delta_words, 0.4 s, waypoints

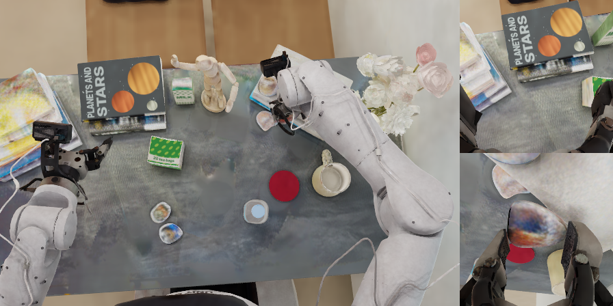R 158 1072 267, -1 100 1, 95 0 30, 59. L -328 949 182, 5 56 83, 100 3 -8, 120. Camera 1183, 1 99 15, 100 -1 0

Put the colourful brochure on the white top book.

R right 19 away 37 tipaway 0 close 5
